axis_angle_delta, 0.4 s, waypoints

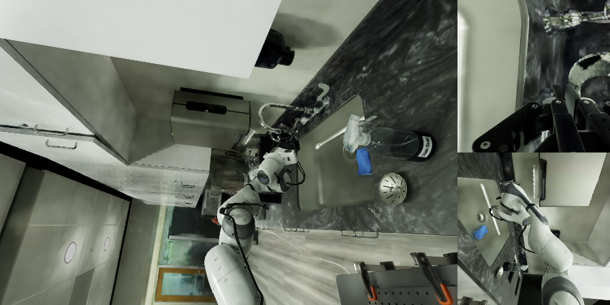R 836 247 65, 82 7 -56, 56 -5 82, 11. Camera 130 -600 555, 54 83 -14, 2 -18 -98

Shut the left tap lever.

position: 2.0 0.2 -0.1; rotation: -0.45 0.82 -0.34 0.1; gripper: 1.0
